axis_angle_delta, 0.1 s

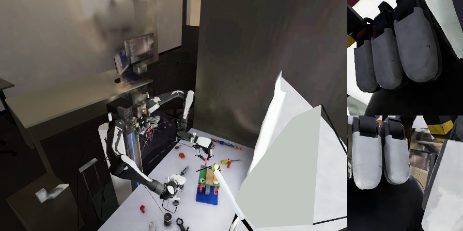R 333 -108 18, -56 2 -83, -4 -100 0, 27, tips 33 101 75, 35 48 79, 22 77 10, 38 76 -3, 52 74 -17. L 448 136 141, 47 -65 -60, 88 35 32, 14, tips 33 -89 73, 34 -48 74, 21 -71 12, 36 -70 -1, 51 -70 -13. Camera 782 -809 1092, -45 72 -53, 85 53 0

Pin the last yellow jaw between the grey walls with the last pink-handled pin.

right position: -0.7 -0.1 -0.4; rotation: -1.00 -0.04 -0.09 0.3; gripper: 2.9; thumb: 0.0 -0.1 0.0; index: 0.0 0.1 0.0
left position: 0.0 0.0 0.0; gripper: 0.0; thumb: 0.0 0.0 0.0; index: 0.0 0.0 0.0; ring: 0.0 0.0 0.0
